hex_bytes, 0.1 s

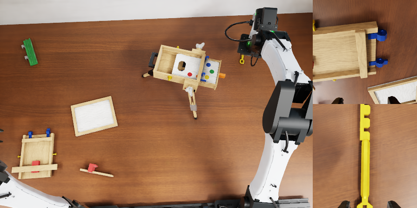R 342 819 546, 12 87 48, 97 -1 -23, 26. L -484 778 201, 42 89 14, -5 -13 99, 30. Camera 896, 0 93 37, 100 0 0

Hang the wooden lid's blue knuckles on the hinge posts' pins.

800800800800800800B8E800800800800800800AF3
